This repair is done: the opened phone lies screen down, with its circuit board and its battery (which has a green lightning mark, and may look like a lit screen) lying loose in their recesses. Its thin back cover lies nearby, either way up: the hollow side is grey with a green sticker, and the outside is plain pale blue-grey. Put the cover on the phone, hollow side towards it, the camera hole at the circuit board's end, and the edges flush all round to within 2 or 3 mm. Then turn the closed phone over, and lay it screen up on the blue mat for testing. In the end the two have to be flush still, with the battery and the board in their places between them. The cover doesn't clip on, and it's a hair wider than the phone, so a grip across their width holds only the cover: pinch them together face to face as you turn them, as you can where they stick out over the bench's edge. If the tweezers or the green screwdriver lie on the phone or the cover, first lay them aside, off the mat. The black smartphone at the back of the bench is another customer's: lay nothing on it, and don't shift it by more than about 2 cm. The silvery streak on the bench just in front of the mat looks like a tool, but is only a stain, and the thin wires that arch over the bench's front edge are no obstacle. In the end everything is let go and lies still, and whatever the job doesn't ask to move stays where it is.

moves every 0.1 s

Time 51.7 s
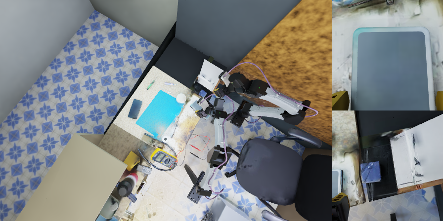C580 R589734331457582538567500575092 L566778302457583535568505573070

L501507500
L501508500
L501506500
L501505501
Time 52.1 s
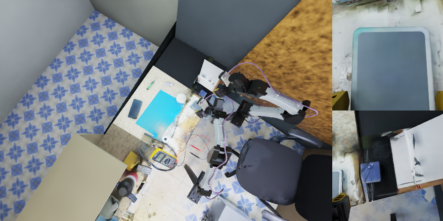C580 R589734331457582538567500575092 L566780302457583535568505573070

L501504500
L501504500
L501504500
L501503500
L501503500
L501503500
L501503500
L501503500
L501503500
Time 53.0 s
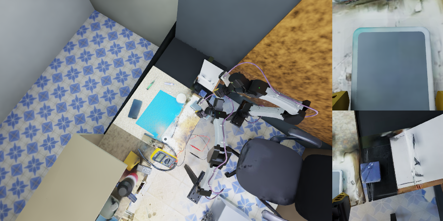C580 R589734331457582538567500575092 L566780302457583535568505573070

L501502500
hold
L501502500
L501502500
L500502500
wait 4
L500502498
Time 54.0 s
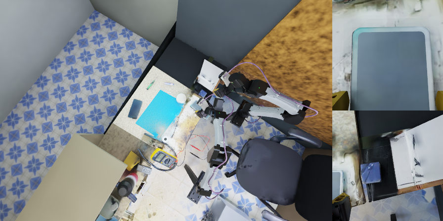C580 R589734332457582538567500574092 L566781302457583535569504573070

L499502498
hold
L500499498
L500499497
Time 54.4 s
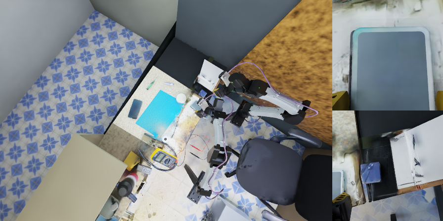C580 R589734332457582538567500575092 L566781302457583536569504573070

L500499497
L500499497
L500499497
L500499497
L500499497
L500499497
L500499497
L500499497
L500499497
L500499497
L499499497
L500499497
L500499497
L500499497
L500499497
L500499497
L500499497
L500499497
L500499498
L500499498
L500498497
L499497495
L499497495
L499497495
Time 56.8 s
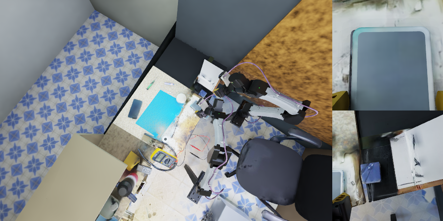C580 R589734332457582538567500575092 L566781302457583537569503573070

L500497496
L500497496
L499497496
L500497496
L500497496
L499497496
L500497496
L500497496
L500497496
L500497496
L499497496
L499497496
L499497496
L499497496
L500497496
L500497497
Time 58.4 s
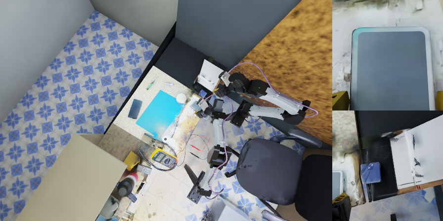C580 R589734332457582538567500575092 L566781301457583536569503573070

L500498497
L500498498
L500498498
L500498499
L500498499
L500498499
L500498499
L500498499499500500524
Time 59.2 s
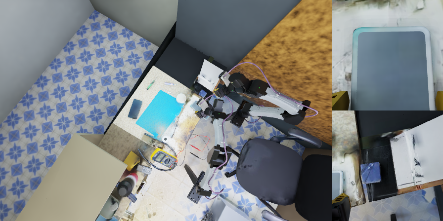C580 R589734332457582538567500575092 L566781301457583536569504573073

L500498499499500500524
L500497501500500500517
L500494507504500500500
L501493509505500500500
L500494509505500500500
L501484510507500500500
L501474512509500499500
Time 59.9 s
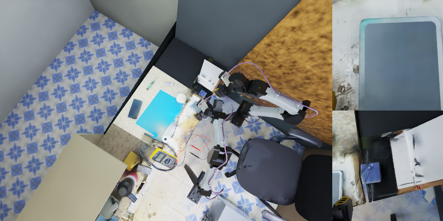C580 R589734332457582538567500575092 L566782298457585532569507572092

L502464512511500500500
L503454514513500500500
L506446506513500505500
L509443496512501510500
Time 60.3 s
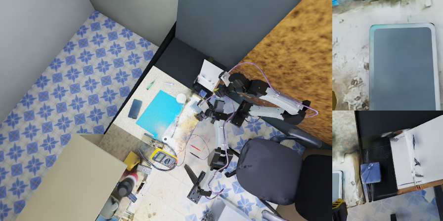C580 R589734332457582538567500575092 L565775297457584533569507572092

L510447488510501514500
L513456488509507517494
L513465491508511519494
L510472491508515521491
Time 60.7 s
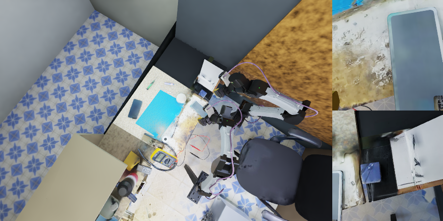C580 R589734332457582538567500575092 L569769286449579535574520565086

L511472497511517522494
L514470499513518521492
L517466503514519520494
R495501485498500499500 L518464506515518518491
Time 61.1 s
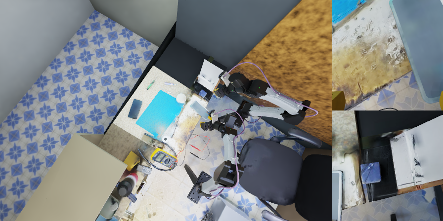C580 R589734331457582538567500574092 L572769276443570542580538546075

R491502471497500497500 L516465507515516517494
R489503463496500496500 L515466509516513514500
R492506461496502493500 L515468508515512513494
R496509463496505491500 L515468506515512513494
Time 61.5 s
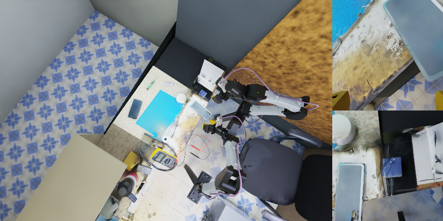C580 R582733319455583533562503578092 L575768271441562552581550531067

R498510465496506491500 L515468506515512512500
R499509465497507491500 L516469506515512512494
R499509465497507490500 L516470507515512511494
R499508467498507490500 L516471507514511510500
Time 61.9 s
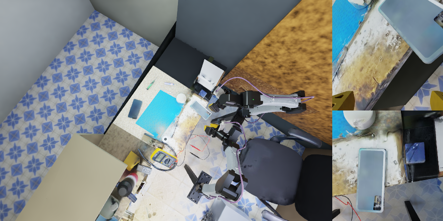C580 R577734306459587527562505579092 L577768266442555560577561518061

R499510467498506490500 L516474508514511511500
R500510467498506490500 L515475510514511512500
R501510472499505491500 L514476511514509511500
R504511485501505492500 L513478513512507514500
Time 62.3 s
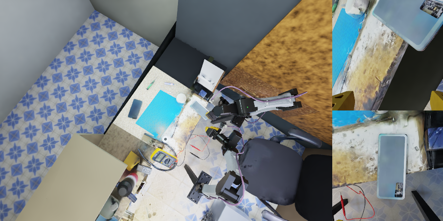C580 R573736294463590523562506578092 L578770263443549566569572505061

R508512498503505493500 L513479514512506517500
R509512505504505494500 L512486514510505520500
R508514506504503494500 L510497513507505523500
R508514505504502493500 L508506513505505524500
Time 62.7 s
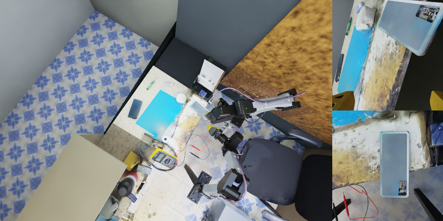C580 R573736293463590523565507576092 L580770265441538571552585498061

R508514505504502493500 L507507513505504524500
R508513505504501493500 L507505513506504524500
R508512505504501494500 L509502514507505523500
R508512504504501494500 L509501514507505523500
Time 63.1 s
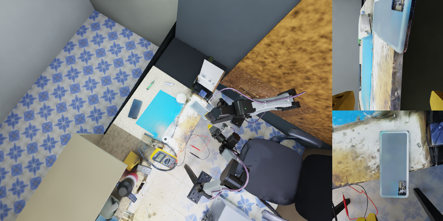C580 R573737293464590523565506576092 L580779266438527574526596486061

R508512504504501494500 L509500515507505522500
R508512504504501494500 L510498520510499519500
R508512504504501494500 L511497524513494516500
R508512504504501494500 L511489522515493508500
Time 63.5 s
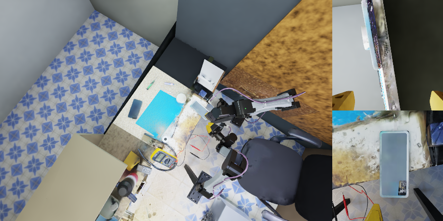C580 R573737293464590523565506576092 L581786270436515576500598480061

R508512504504501494500 L510483521517491503500
R509512504504501494500 L508481518518489500500
R509512504504501494500 L508487519517488499500
R508511505504501494500 L505493514515489499500
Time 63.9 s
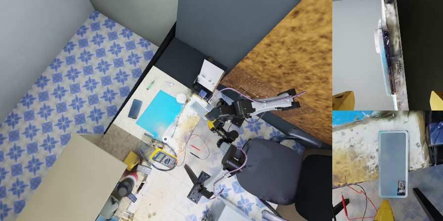C580 R573737293465590524565506576092 L584784277431505572494599488061

R508510504504501495500 L502495509513490498500
R508510504504501495500 L501494505512492496500
R508509504503501495500 L502494504511494495500
R507509504503501495500 L502494505511496494500
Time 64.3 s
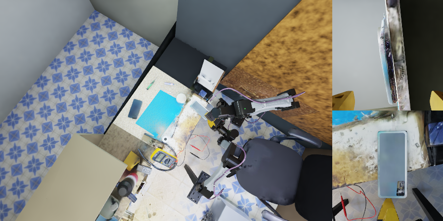C580 R573737294465590524565505576092 L584784280427502569492599489061

R507509504503501495500 L502496505511497494500
R507509503503501495500 L502499506510497494500
R507509503503501495500 L501500507510497494500
R507509503503501495500 L501499506510497494500
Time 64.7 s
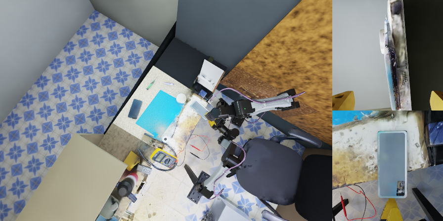C580 R573737294465591524565505576092 L586783282427501569492599491061

R508508504503501495500 L499500504509497495500
R508508504503501495500 L498501501508497495500
R508508503503501496500 L498501501509497495500
R508508503503501496500 L498500501509497495500
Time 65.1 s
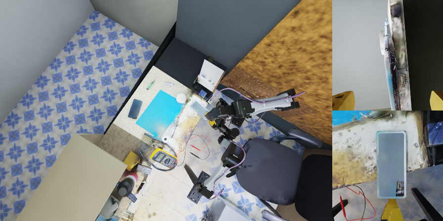C580 R573738294466591525566504575092 L586784282427501569492599490061

R507507503503501496500 L497500501509497495500
R506506502502500496500 L497499501510497494500
R506506502502500496500 L498497501510497493500
R506506502502500496500 L498498501510497493500
R506505502502500496500 L498498501510497493500
R506505502502500496500 L497498501510497493500
R506506502502500496500 L498498501510497493500
R506505502502500496500 L498498501510497493500
R506505502502500496500 L498498501510497493500
R506505502502500496500 L498498501510497494500
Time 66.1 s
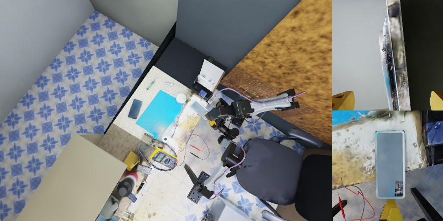C580 R574738294466591525566504575092 L586784282427501569491599490061

R506505502502500496500 L498498501510497494500
R506505502502500496500 L497498500510497494500
R506505501502500497500 L497498500509498495500
R506504501502500497500 L497497500508498495500
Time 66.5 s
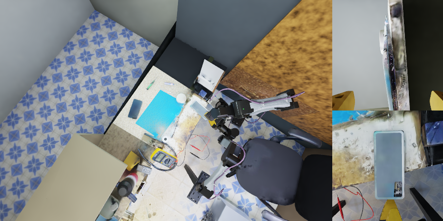C580 R574739294467591526566502575092 L586784282427500568493599492061

R505503501 L498498500508498495500
R504502500 L498498500507498495500
R503502500 L498498500507498495500
R503502500 L498498500507498495500
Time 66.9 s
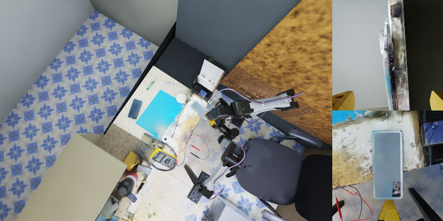C580 R574739295467591527566502575092 L586784282427500568493599492061

R503502499 L498498500507498496500
R503502499 L498498500507498496500
R503502499 L498498500507498496500
R503502499 L498498500507498496500
R503502499 L498498500507498496500
R503502500 L498498500507498496500
R502501500 L498498500507498496500
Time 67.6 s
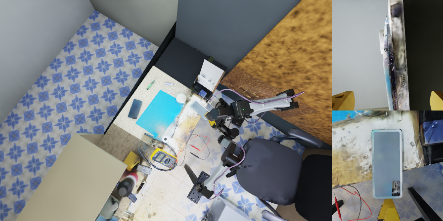C580 R574739294468591527566501575092 L586784282427500568493599493061

R502501501 L498498500507498495500
L498498500506498496500
L498497500506499496500
L499497501506499496500
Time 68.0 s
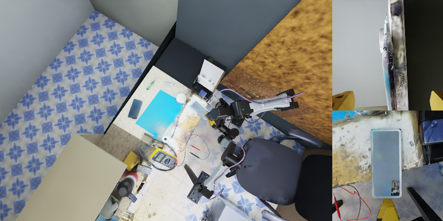C580 R574739294468591527566501575092 L585784282426500567494600493061

L499497501506499496500
L499497501505499496500
L499498500505500497500
L499498500505500497500
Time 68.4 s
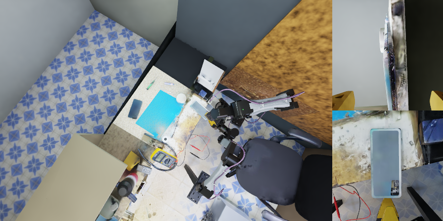C580 R575739294469591527566500575092 L585784282426499567494600494061

L500498500505500497500
L500498500504500497500
L500498500504500497500
L499498500504500497500
L500498500504500497500
L500498500504500497500
L500498500504500497500
L500498501504500497500
L500498501504500497500
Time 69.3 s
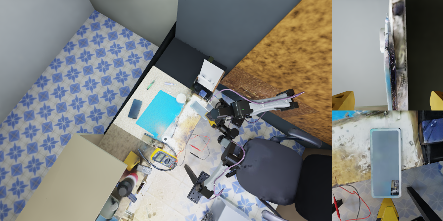C580 R575739294469591527566500575092 L585784282426499567494600495061

L491498508504500497488
L485498514504500497488
L484498516504500497493
L486499517503501498493
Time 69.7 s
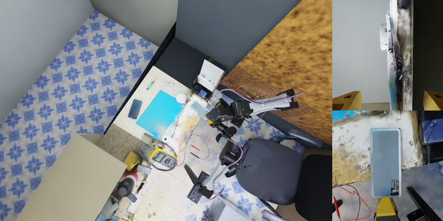C580 R575739294469591527566500575092 L580783285423499564496600496047

L492501516502503498493
L496502514502504499500
L496502513501504499500
L498503511501504499500
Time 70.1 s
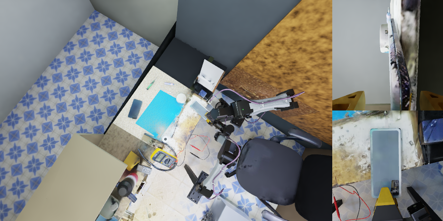C580 R575739294469591527566500575092 L577783288423499564496600497042

L499502510501504499500
L499502510501504499500
L501502509501504499500
L499502509501504499500
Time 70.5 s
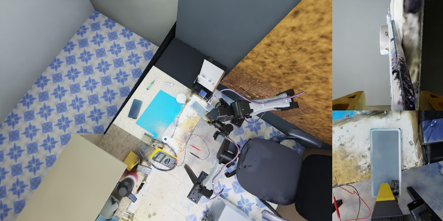C580 R575739294469591527566500575092 L575783289423499564496600497042

L498502510501504499500
L500503509501504499500
L501503508501503499500
L503503506501503499500
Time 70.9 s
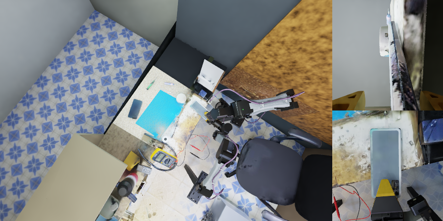C580 R575739294469591527566500575092 L574783290423499564496600497042

L504502505501503499500
L504502504501503499500
L504502504501503499500
L504502504501503499500
L504502504501503499500
L504502504501503499500
L504501504501503499500
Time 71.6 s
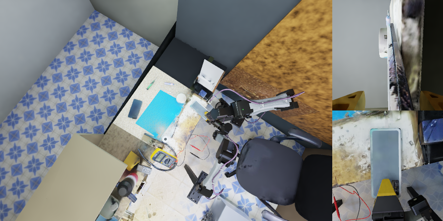C580 R575739294469591527566500575092 L574783291424499565496600497042

L503501503
L502500502
hold
hold
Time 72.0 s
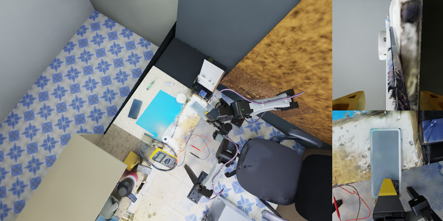C580 R575739294469591527566500575092 L575784291425499566497600497042

hold
hold
hold
hold
L500500500500500500460
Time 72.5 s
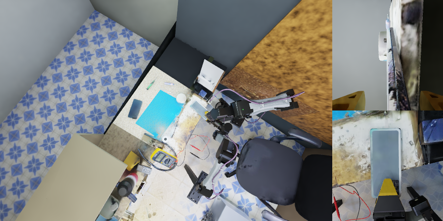C580 R575739294469591527566500575092 L575784292425499566497600498031

L500500500500500500460
L500500500500500500481
L500500499500500500491
L500500499500500500491
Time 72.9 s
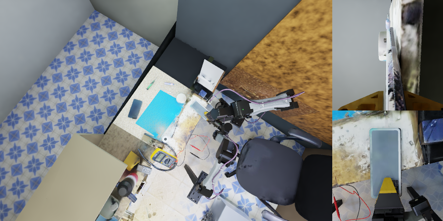C580 R575739294469591527566500575092 L575784292425499566497600498010

L500500499500500500491
L500489499501500499491
L500478499503500498491
L498466497508500493491
